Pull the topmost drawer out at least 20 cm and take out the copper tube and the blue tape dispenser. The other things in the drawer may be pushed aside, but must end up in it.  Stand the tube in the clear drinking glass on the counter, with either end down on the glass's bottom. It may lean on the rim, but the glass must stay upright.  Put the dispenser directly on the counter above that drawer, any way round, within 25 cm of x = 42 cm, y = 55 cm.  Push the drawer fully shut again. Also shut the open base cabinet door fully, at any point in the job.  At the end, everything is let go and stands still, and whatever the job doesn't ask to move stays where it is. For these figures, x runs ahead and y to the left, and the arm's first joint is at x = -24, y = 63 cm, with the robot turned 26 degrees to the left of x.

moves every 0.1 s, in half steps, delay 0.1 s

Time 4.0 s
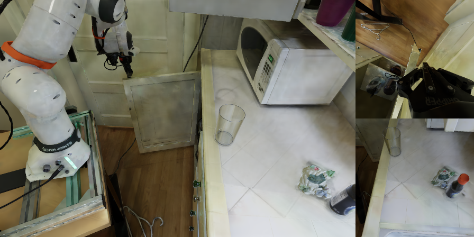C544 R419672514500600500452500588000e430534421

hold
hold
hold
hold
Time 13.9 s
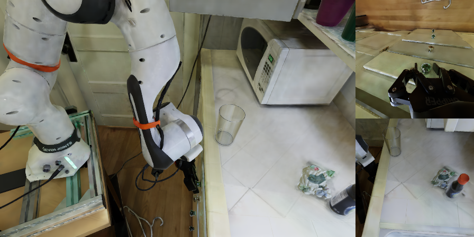C544 R517675336536588469505531595047e456519362

R498498500500500500460
R498498500500500500467
R497498496500500500471
R497498496500500500471
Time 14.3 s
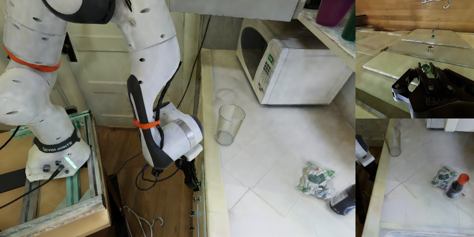C544 R517675336536588469505531595029e456519362

R497498496500500500471
R497498496
R497498496
R497498496
R497498496
R497498496
R497498496
R483498497
R469498497500502502490
R435498499501502504490
R399498502499504508490
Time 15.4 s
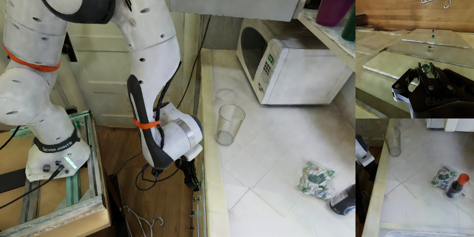C544 R516675336536588469505531595029e455519362

R361498504500504510490
R332498505502506514490
R316498506502506514490
R308498507505508515490
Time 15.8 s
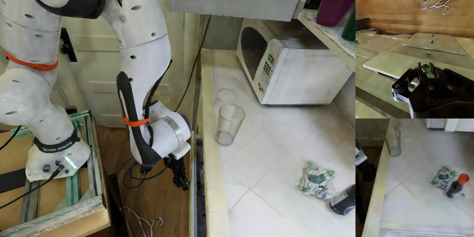C544 R502675337533589468504532595029e451514361

R306496508505508515490
R306496508505510515490
R312496507502510514490
R318496506502510514490
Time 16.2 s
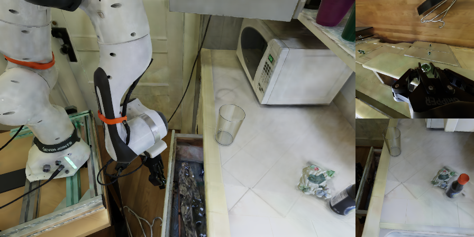C544 R479675338528591468503532595029e445509358

R337496506504510511490
R355496505504510511490
R387496504504510510490
R411496501503510508490
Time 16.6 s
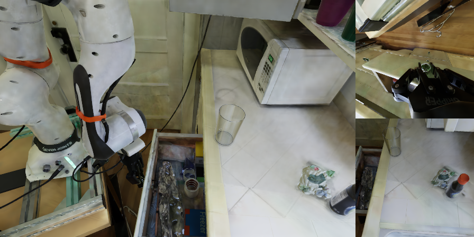C544 R461675339524592468502532595029e441506357

R441496500503510506490
R461496499503508504490
R473494499502508502490
R479494498502508502490
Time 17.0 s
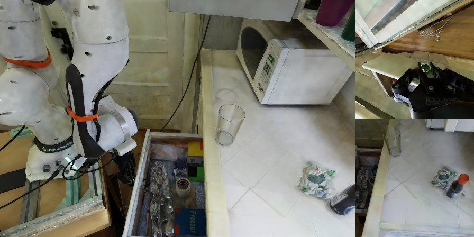C544 R456675339522592468502532595029e440505357

R479494498502508502490
R479494498502508502490
R479494498502508502490
R479494498502508502490
R479494498502508502514
R479494498502508502513
R479494498502508502513
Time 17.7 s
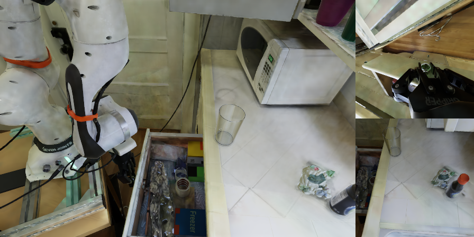C544 R455675339521592468502532595033e439505357

R489494498502508500506
R504494499502506498500
R513494502
R511498504
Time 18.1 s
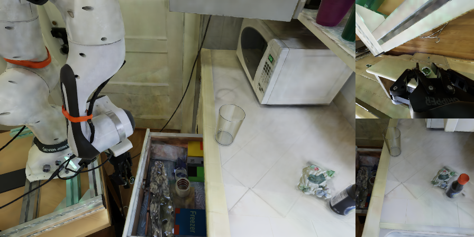C544 R452675338520593468505532595042e438505356

R507500505
R503502506
R501504506
R501504506
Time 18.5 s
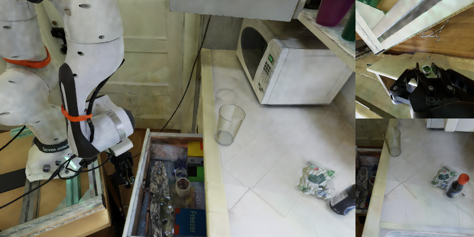C544 R453674339521592468505532595042e437504355

R500490510501502506500
R497476515502504510500
R498444514499516518500
R500414510496528523500
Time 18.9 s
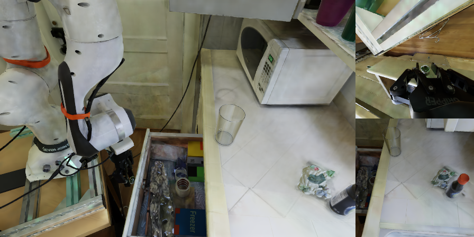C544 R452673340515593467509532594042e434502355

R499388506494542525500e294428473
R493370507495554527500e263434458
R493372495497566527500e277446456
R491376481497576529500e308462457
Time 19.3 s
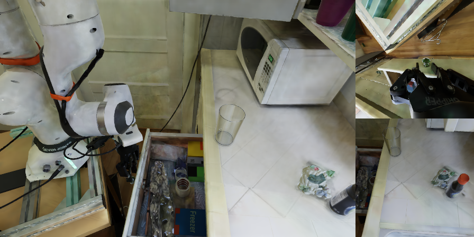C544 R456663340502592462524537590042e421497354

R510400462500588522500e374476465
R535422443505598515500e441490476
R559448423507602507500
R570476404505600503500
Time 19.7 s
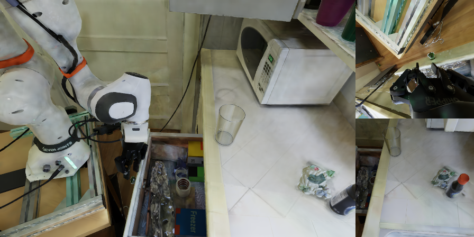C544 R460652334482593468559536572042e409494351

R572500392498592502500
R569518386495588505500
R564526389491580508500
R560528392492574510500
